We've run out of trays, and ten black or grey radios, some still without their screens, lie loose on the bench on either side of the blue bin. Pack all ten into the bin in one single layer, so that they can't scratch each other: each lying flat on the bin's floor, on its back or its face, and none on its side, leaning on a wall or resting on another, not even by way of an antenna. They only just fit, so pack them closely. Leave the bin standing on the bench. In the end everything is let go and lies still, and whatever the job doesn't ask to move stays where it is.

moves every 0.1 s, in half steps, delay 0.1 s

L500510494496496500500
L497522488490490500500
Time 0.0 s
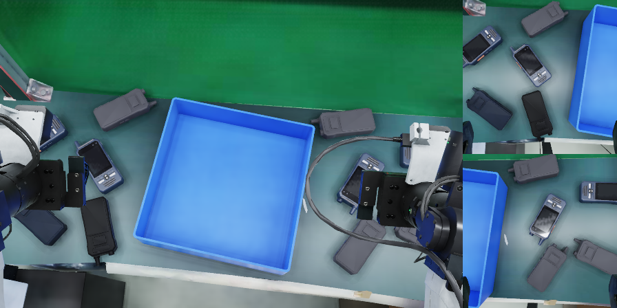C571 R563666296502589546600501494098 L435664302503587549600498499098

L486572463474470499500
L479614441460454498500
L475652433460446498500
L473664439468446499500
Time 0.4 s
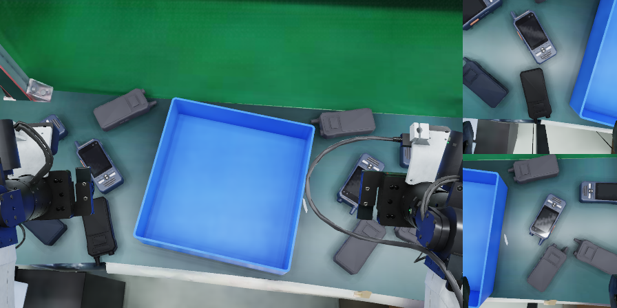C571 R563666296502589546600501494098 L434682294498596529599497515098

L482654459484462501500
L491640478496476502500
L502616492502490502485
L508602494500498502485
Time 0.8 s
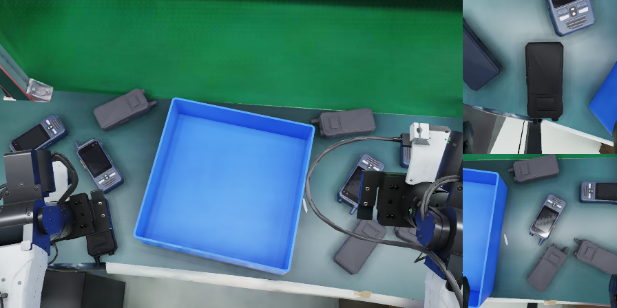C571 R563666296502589546600501494098 L432711290495597522596499529087

L508570494498500502489
L504546494494500502500
L500522498
L498512502
